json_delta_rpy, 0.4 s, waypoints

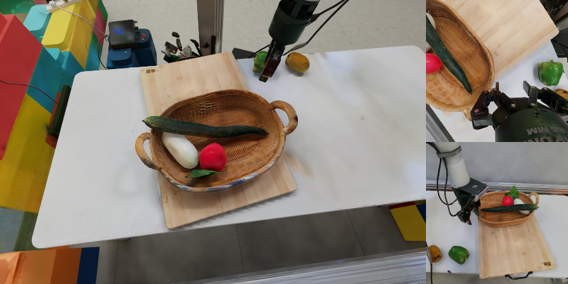R 439 108 136, 3 -11 -99, -100 -4 -2, 65. Camera 909 117 555, -42 -15 -89, -35 94 1

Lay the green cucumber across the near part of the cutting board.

{"arm": {"position": {"x": 133.9, "y": -65.2, "z": 13.1}, "rotation": {"roll": -4.4, "pitch": 0.5, "yaw": 14.0}}}
